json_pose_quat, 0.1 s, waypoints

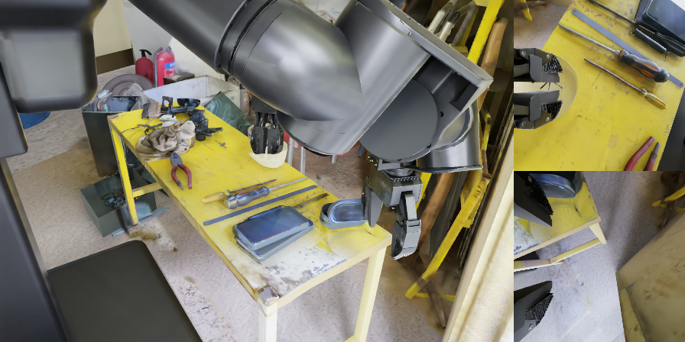R 417 -327 47, 1 0 -100, -37 -93 0, 81. L 449 104 39, -25 -24 -94, -46 88 -11, 12. Camera -86 -667 535, 47 72 -51, 84 -55 0
{"right": {"position": [0.417, -0.327, 0.047], "rotation": [0.002, 0.982, -0.190, 0.003], "gripper": 0.081}, "left": {"position": [0.449, 0.104, 0.039], "rotation": [0.150, 0.225, -0.959, 0.090], "gripper": 0.012}}

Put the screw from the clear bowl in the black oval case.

{"right": {"position": [0.418, -0.327, 0.047], "rotation": [0.001, 0.982, -0.189, -0.001], "gripper": 0.082}, "left": {"position": [0.448, 0.102, 0.033], "rotation": [0.150, 0.234, -0.957, 0.087]}}
